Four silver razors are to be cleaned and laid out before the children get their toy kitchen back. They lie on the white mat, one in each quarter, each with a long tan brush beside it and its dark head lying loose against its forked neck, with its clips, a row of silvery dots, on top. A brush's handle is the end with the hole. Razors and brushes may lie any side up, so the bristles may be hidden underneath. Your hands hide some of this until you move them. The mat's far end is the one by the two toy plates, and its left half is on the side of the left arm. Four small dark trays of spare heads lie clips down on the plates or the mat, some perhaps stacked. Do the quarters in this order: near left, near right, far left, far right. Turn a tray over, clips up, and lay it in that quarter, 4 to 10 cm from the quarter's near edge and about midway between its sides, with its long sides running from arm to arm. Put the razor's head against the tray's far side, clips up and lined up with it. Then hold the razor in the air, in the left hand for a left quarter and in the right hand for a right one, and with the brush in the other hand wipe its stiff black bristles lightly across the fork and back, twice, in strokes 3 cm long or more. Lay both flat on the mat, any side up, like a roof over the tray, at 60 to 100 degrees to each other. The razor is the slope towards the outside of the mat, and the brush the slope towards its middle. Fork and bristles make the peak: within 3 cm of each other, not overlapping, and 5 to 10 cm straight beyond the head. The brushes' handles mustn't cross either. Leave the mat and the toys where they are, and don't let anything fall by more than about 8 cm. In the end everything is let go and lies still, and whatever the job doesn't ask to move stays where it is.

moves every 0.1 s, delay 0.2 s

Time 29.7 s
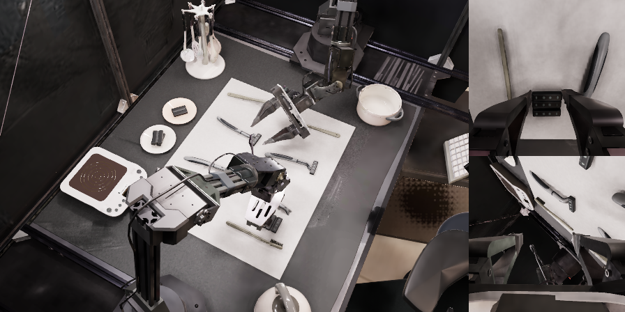C556 R513725416417538459446428544055 L518746367501600500454501411049

hold
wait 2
R506505499501495493496 L499491499503503499500
R510509498502491487500 L496482498505506499500
R511507500503487485491 L493479493508507505492
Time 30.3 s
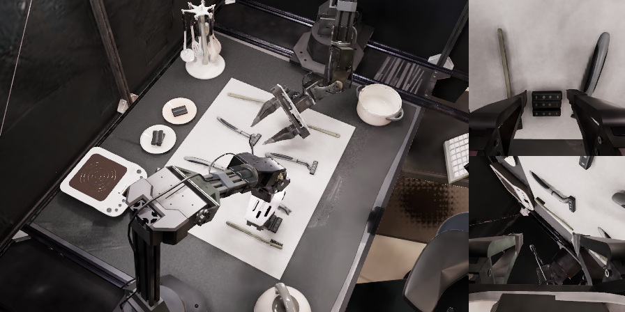C556 R514726416419540458443430542053 L518746367501600501454501411051

R511504502504486485493 L489483488509507512492
R511502503505485486489 L488491482509504517485
R511501503504485487492 L486497480509501520489
R510499501503484488490 L487497481510498520487
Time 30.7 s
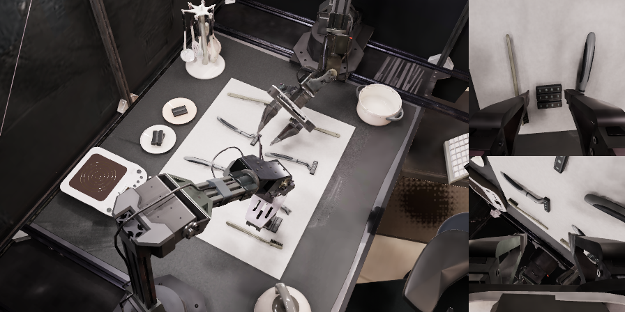C556 R519729416436557448425441528042 L517740365492599512448506415040

R510497500503484489493 L489496483511496520492
R510497501504484490493 L490498484511495519500
R510499502504484490500 L493500484510495517500
R509498501503486490500 L496506491506496512500
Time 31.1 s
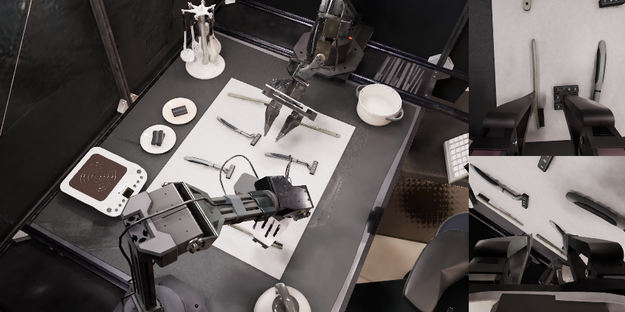C556 R523729416456568441413451509030 L514739358468592523452505413028

R506496499501488492500 L498511496502498508500
R504494497501489494500 L498512500501498506500
R501493496500493497500 L497508501500498504500
R498494496499496499500 L497506500500499503500
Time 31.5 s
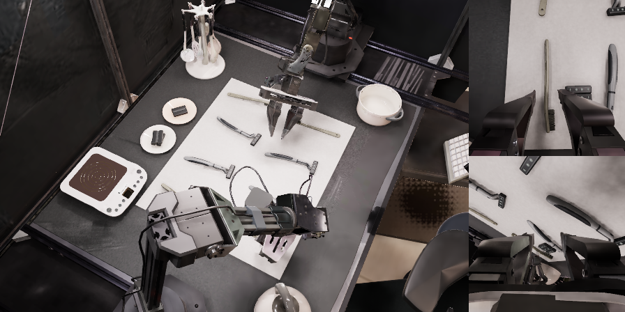C556 R527731418474574438408462492028 L514742355458587526454504411028

R496495495499497500500 L498506501500499503500
R495495495499497499500 L498508500499499503500
R494497496500497499500 L498508500499499503500
R495498496501496499500 L498507500499499503500
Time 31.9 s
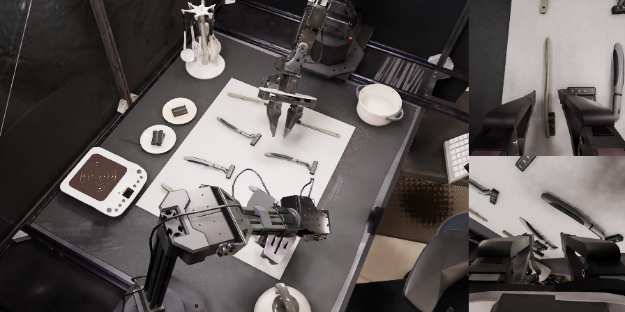C556 R527730418479575438408463487028 L514744355455586525455502411028

R495498496500497500500 L498505500
R495497496 L498503500
R496497496 L498501500
R497497496 L497501500
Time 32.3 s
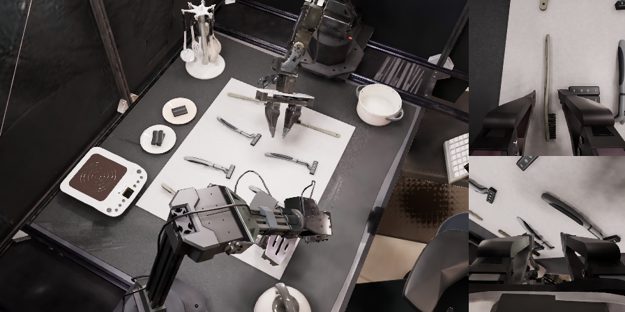C556 R527731418482576438408464483028 L514746355453585524455501411027

R496497496 L498501500
R496498498 L498501500
R497498498 L498501500
L497501500
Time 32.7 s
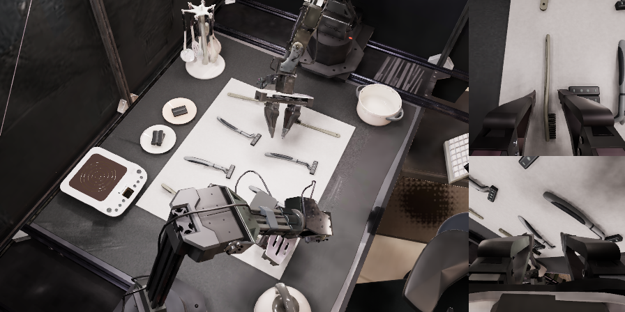C556 R526730417482576437408464483028 L514746355453585524455501411027

L497502499
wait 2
L498501499
L498501500
hold
L498501500500500501473
L497501500500500501473
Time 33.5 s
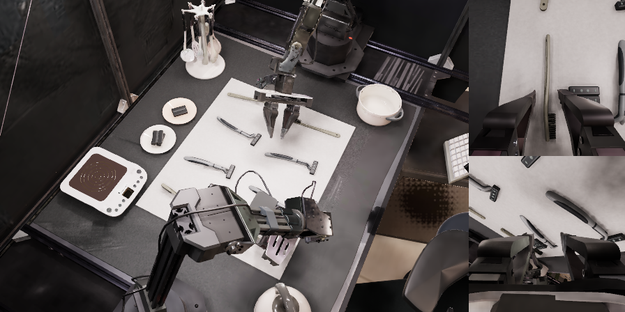C556 R526730417482576437408464484028 L514746355453585525455501411027

L498501497499500500486
L498501497
L498501497
L498501497
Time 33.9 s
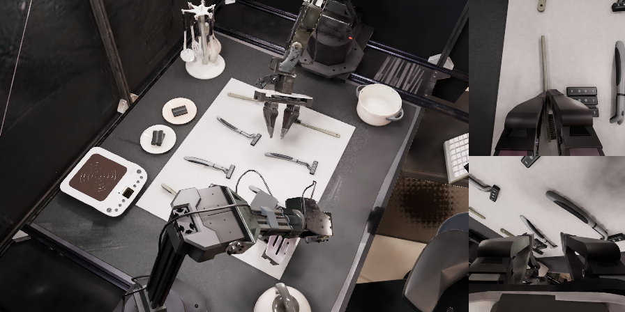C556 R526730417482576437408464484028 L514746356453584526454502411001

R497502498502495494500 L498492499501499497500
R493505496504490487500 L498484500503498493500
R480504490505488484500 L493478513504501489500
R470502485504488485500 L488477526504504488500
R476500487503491489500 L487482526504504491500
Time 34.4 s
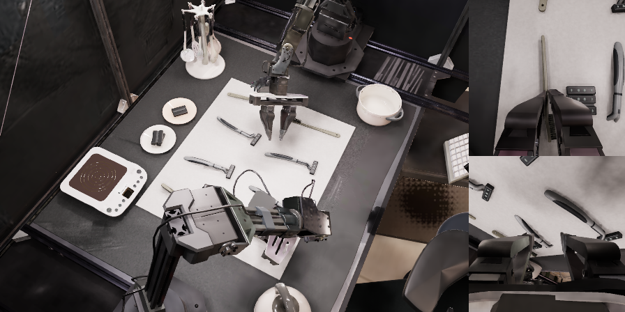C556 R523731415497579439407476473028 L514743356459587527455507411001

R477499486502491492500 L484486528503506492500
R477499484502490493500 L482488531502510493500
R475498484502491493500 L479488534502510493500
R473497484502491494500 L476487534501511494500
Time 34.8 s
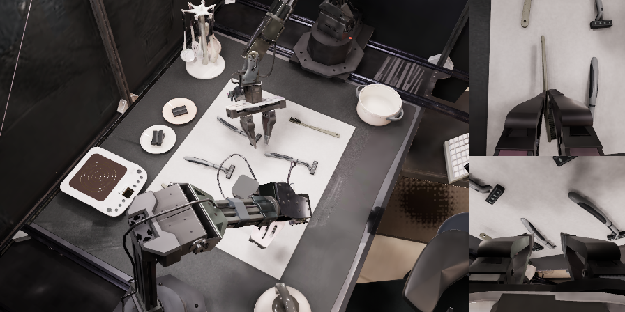C556 R514732409514581442409488461028 L510738366471590532449514415001

R473496484502491496500 L476486533501513494500
R475496484502492497500 L476486532501513495500
R474496483501492498500 L479493528499514499500
R473495482501491499500 L482500525497516503500
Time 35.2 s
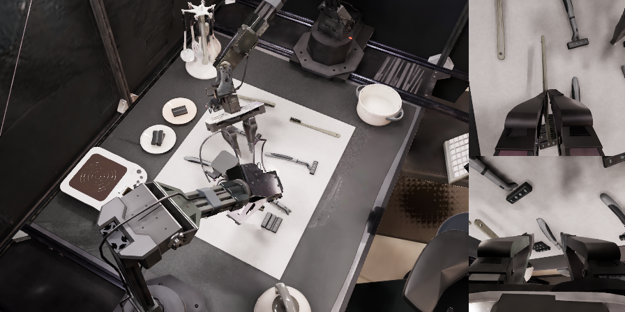C556 R504732404525581447413494450028 L501735378482592535438518424001

R476494484501492499500 L489500516498511503500
R480495487502493500500 L495499509499504501500
R481494486501493501500 L501497505
R482494486500493502500 L503496504
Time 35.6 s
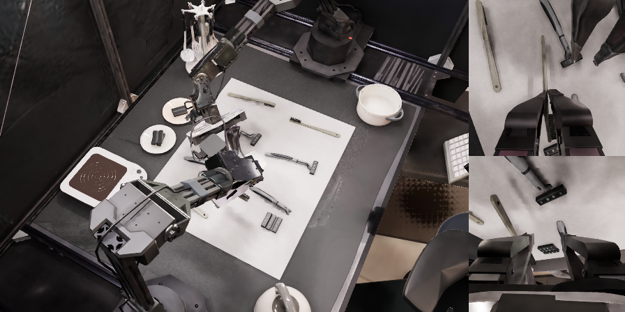C556 R496733398532582452419497441028 L496735383484593534428513432001

R485493488500495502500 L503496504
R490495489499497502500 L502496504
R495497489 L501497503
R498497489 L501497502
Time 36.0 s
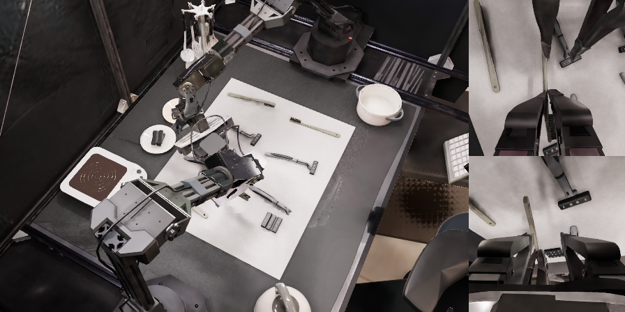C556 R490735394534583456424497435028 L497735384485593534428513432001

R500496491 L500498502
R503496491 L500498501
R505497491
R505497491499499500500
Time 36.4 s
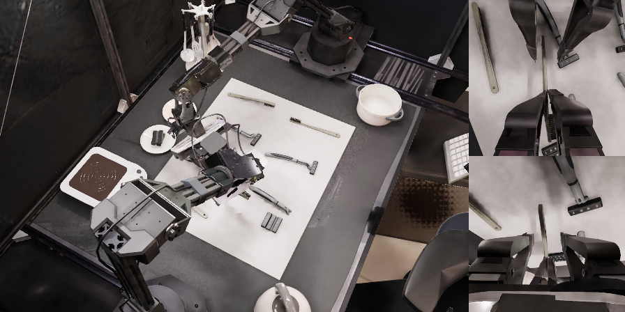C556 R489737393534583456424497435028 L497735384485593535427513432001

R506496490
R506494492
R506492493
R505491493
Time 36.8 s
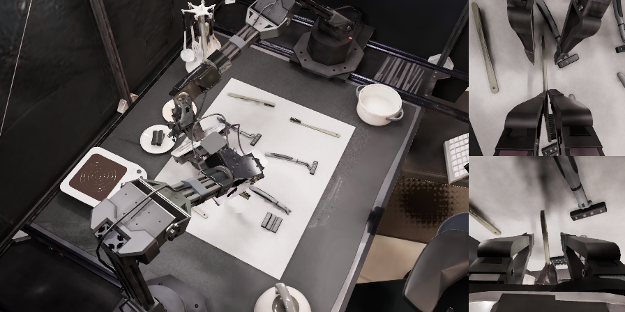C556 R489739392534583456424497435028 L497735384485593535427513432001

R505490493
R505490494
R504491495
R502492497
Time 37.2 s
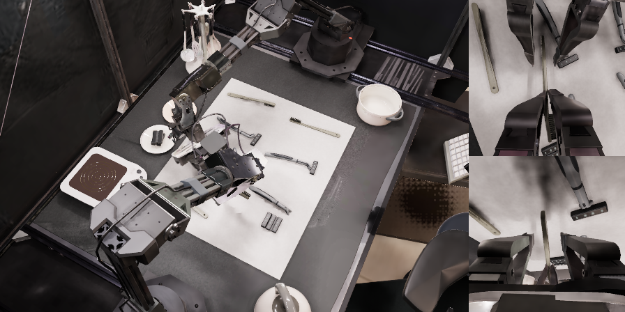C556 R490739391535583456424497435028 L497735384485593535427514433001

R500492498
R499492499
R499493499
R499496500
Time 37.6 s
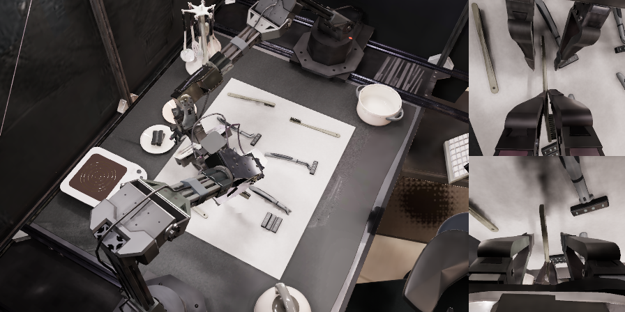C556 R490738390535583456424497435028 L497735384485593535427514433001

hold
hold
hold
hold
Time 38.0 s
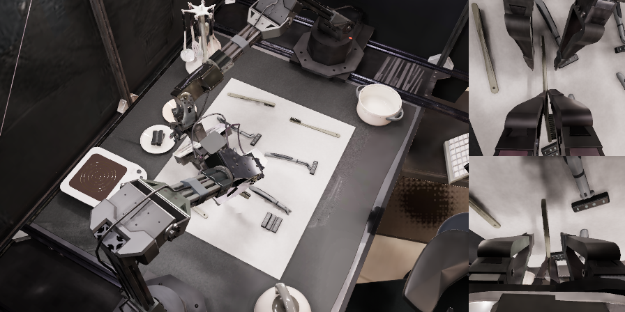C556 R490737390534583455424496435028 L497735384485593535427514433001

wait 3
R500500500501500500471
R500500500501500500471
R500500500500500500486
hold
hold
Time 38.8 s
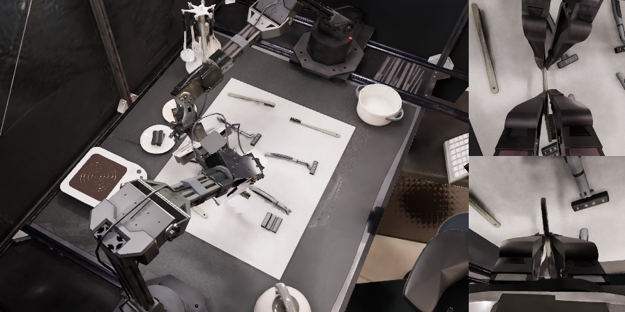C556 R490737390534583456424496435004 L497734384485592535427514433001

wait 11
L500500500500500500516
L500500501500500500516
L500500500500500500511
hold
hold
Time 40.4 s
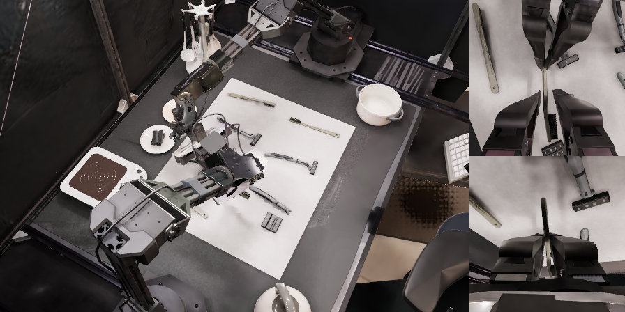C556 R490737390534583455424496435003 L497735384485593535427513432015

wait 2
R496494503499501501497 L501492494502500498500
R492488505498503501497 L503484488503501495500
R488488507498507501497 L509474487503499491500
R485493508499510499497 L515470488502498488500
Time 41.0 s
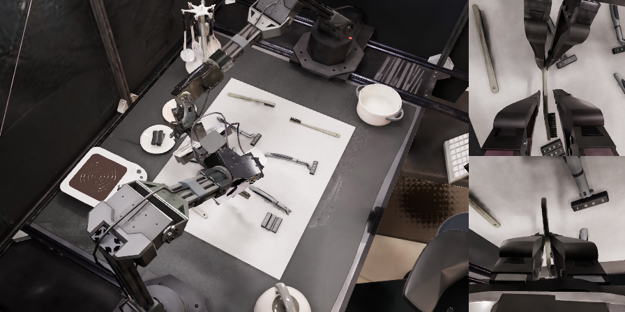C556 R490736390533583455424495435003 L497731384487592537428517433015

R482498510500512498497 L518468490502498487500
R486500508500508498497 L513478495501499492500
R486501509500511497497 L523490496495499492500
R483503511501515495497 L534498495489498490500
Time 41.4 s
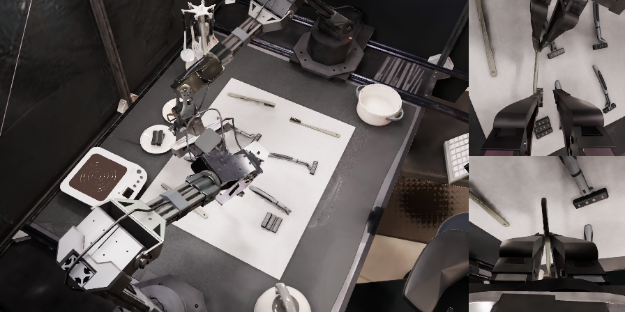C556 R487734392530582452418496443003 L502721380499592539434529431015

R485502509501512496497 L528501496491498493500
R487502511502512496497 L528511498489499495505
R490502511502513494497 L531520499486500496505
R492501509501511495497 L527518500488500497500
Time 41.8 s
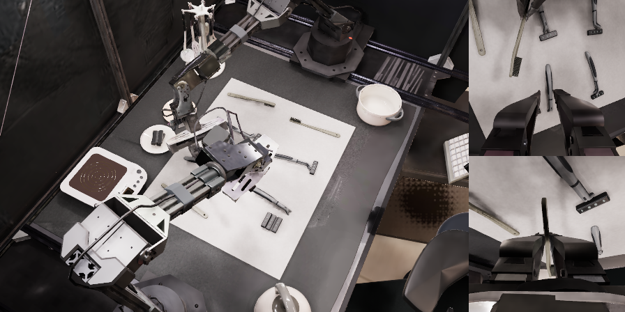C556 R484735394527582449411501454003 L511721379507595529438527426017

R492502507501506497497 L520524501489500499508
R492503504500503499497 L516532502489500502508
R493505502 L515535502489500503500
R493506502 L510526502492500502500
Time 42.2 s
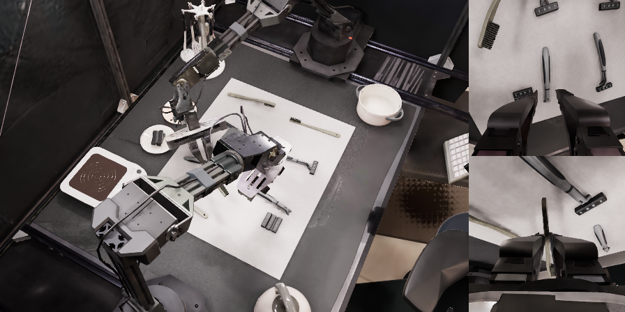C556 R483736396526582448408505461003 L519729380508599515438517423026

R493505502 L506521502494501502500
R493505503 L503520502495501502500
R493505503 L502520502496500502500
R493505503 L501517502497500502500
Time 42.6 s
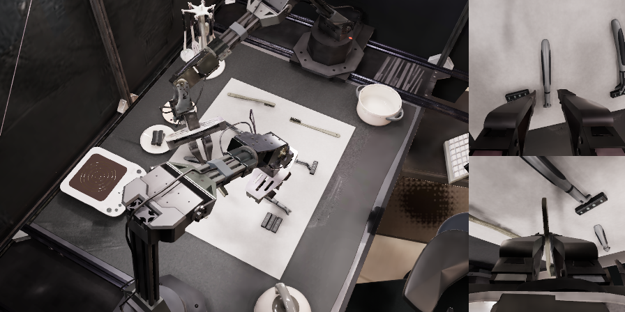C556 R483736395526581448408505461003 L522738380506600506437509423026

R493505503 L501509502
R494505503 L501508501498500501500
R496502501 L500508501
R499502500 L500509500498500502500
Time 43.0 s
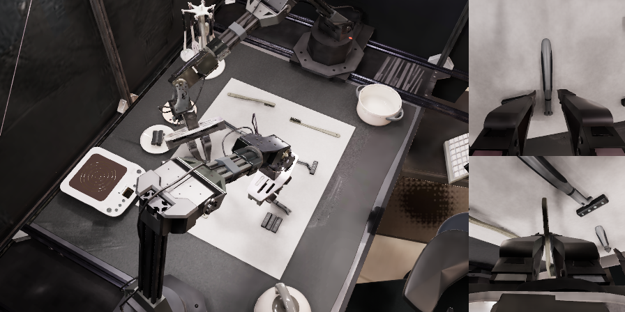C556 R482737396526581448407505463003 L522742380503600504437505423026

L500509501
L500509501498500502500
L500508501
L499505500
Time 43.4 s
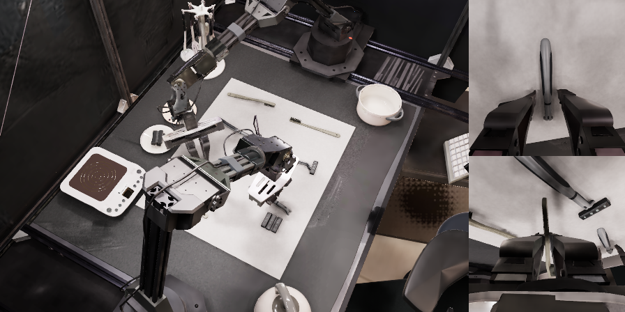C556 R481737396526581448407505463003 L522746380502600502436502423026

L500502500
hold
hold
hold
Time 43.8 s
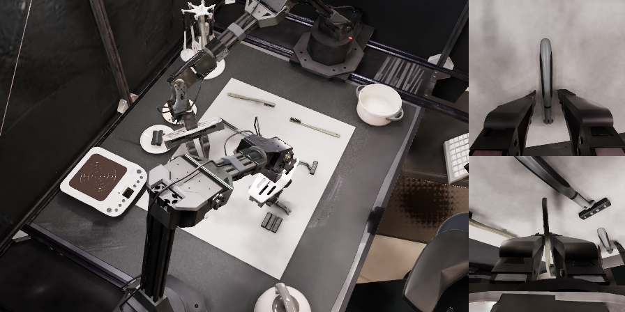C556 R481737396526581448407505463003 L522747380501600501436501423026

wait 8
L500500500500500500473
L500499501500500500473
L500500500500500500486
L500500500500500500492
L499500500500500500492
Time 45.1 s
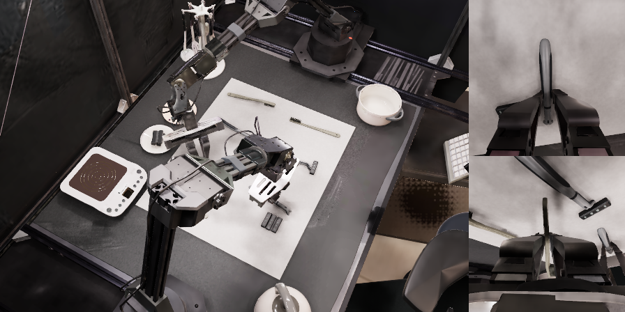C556 R481737396526581448407505463003 L522747381501600501436501423009

L500500500500500500492
R510498489499501501497 L498493498501501499492
R520497478497502501497 L498484496502502498492
R524495476497502501497 L498481495502502498492
R533493475498501500497 L504478487502503499492
R537494477499502499497 L510475478502504500492
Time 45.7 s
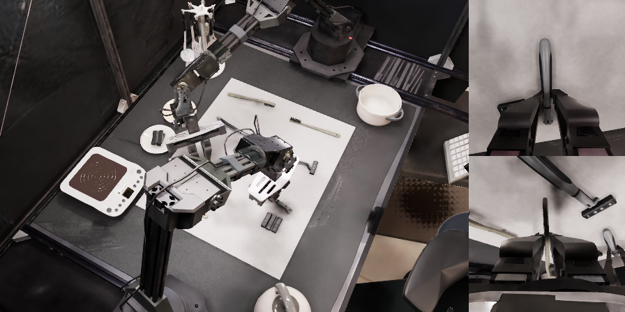C556 R484738392524581446406504465003 L522743381503600503436504424009

R537496479499502498497 L514474473502505501492
R534494487500500498497 L518472474503503500492
R527491494500499498497 L518473478503501499492
R520491500501499498497 L518474483504500498492
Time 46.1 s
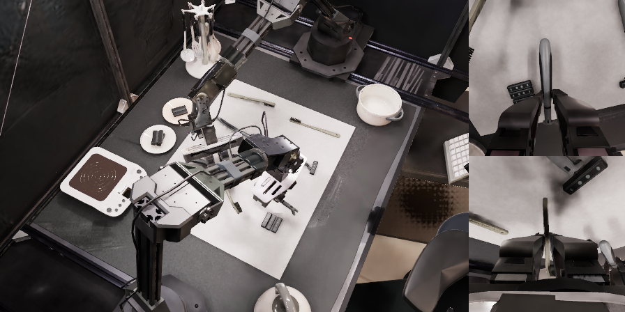C556 R496739385524580445406506467003 L527735374502600505433505426009

R515491501 L515478488504500497492
R511496499 L510490494502509499492
R507501497501499499497 L505500497500517502492
R504501498 L502503498500535504492
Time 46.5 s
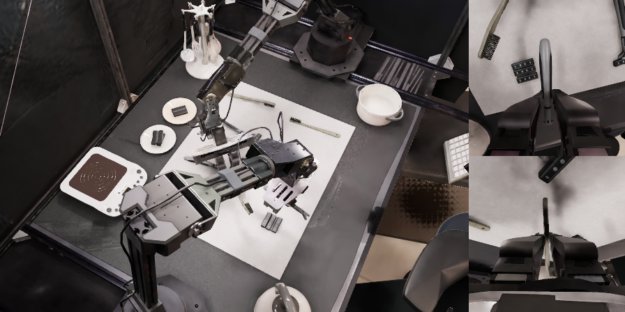C556 R500738385526580446406507466003 L531729369504600508432508428009

R503501499 L502503498501549505492
R503500498 L503501498502556505492
R503500498 L502501498501558505492
R504500498 L501501497501558505492
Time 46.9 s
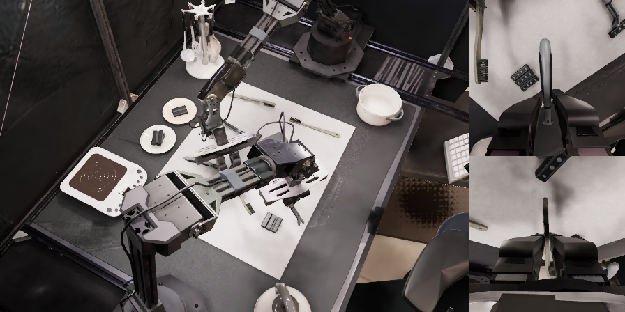C556 R500738385526580446406508466003 L531729370502600507403504474009

R504500498 L502500498501558504492
R504500498 L501500497501557504492
R502500499 L500500498501557504492
L500500497501557504492
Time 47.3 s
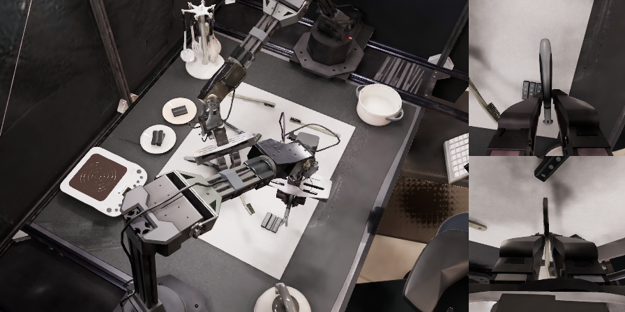C556 R501738385526580447406508466003 L531729370502600507413498549009

L500501497501557505492
L495501495501535503492
L492500494500513501492
L491498494
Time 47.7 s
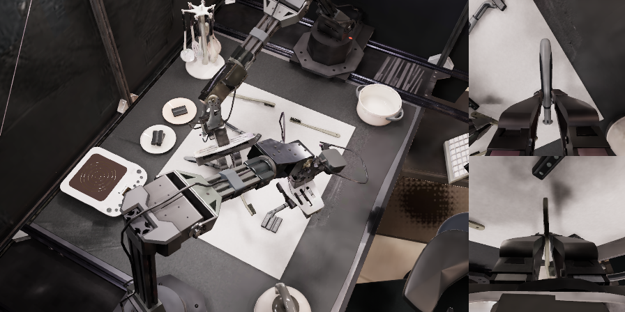C556 R501738385527580447406508466003 L531730370501600507462494592009

L491497494
L491498495
L496500497499500500492
L501503500
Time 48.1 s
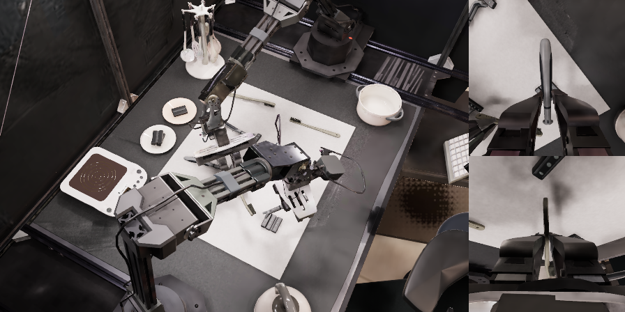C556 R501738385527580447406508466003 L528729368501600507464494593009

L502503500
L503501501
L502500501
L502500501
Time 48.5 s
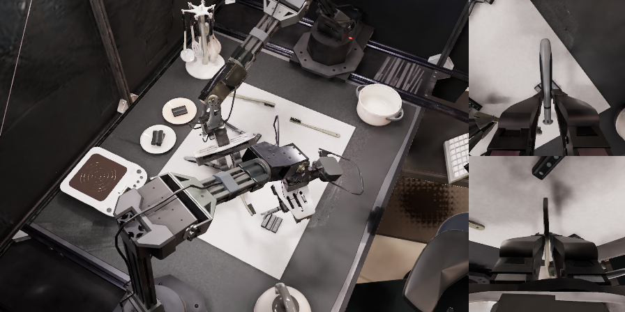C556 R501738385527580447406508466003 L528730368500600506464494593009

hold
hold
L502500501
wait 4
R503500493499499500497
R507500487498497501497
R509497490498497501497
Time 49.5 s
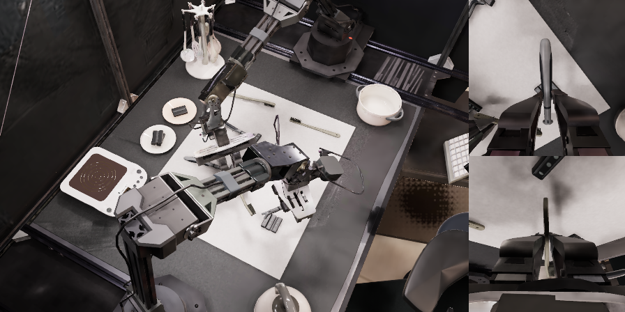C556 R501738384526580446406508466003 L528730368501600506464494593009

R511494496
R510494502500498500497
R511494506
R510495499500498500497
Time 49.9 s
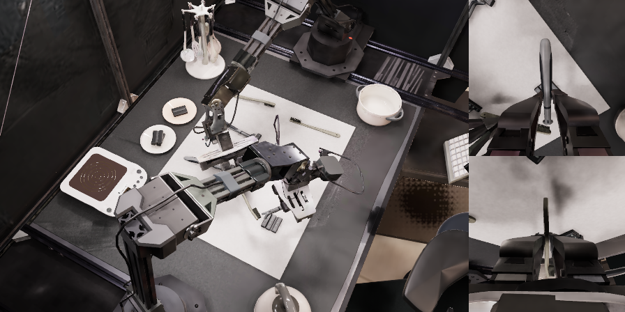C556 R504738382528580447407508463003 L529730368501600506464494593009

R509497492499497501497
R509495485498496502497
R510495482497496502497
R510496481497496502497
